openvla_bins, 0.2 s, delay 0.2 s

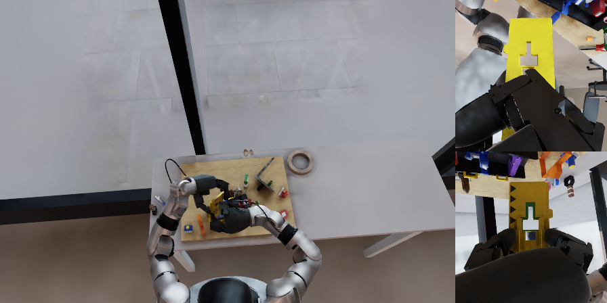R -34 199 1023, -62 -28 73, -73 53 -42, 38, tips -12 53 128, -13 99 125, -47 34 57. L -32 172 996, 52 84 15, 73 -53 43, 59, tips 30 42 121, 33 111 127, 51 33 44. Camera 1173, -2 -49 -87

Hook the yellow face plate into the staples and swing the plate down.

128 128 128 128 128 128 0 128 128 128 128 128 128 128 128 128 129 128 128 128 128 128 209 129 126 128 128 130 128 128 128 128
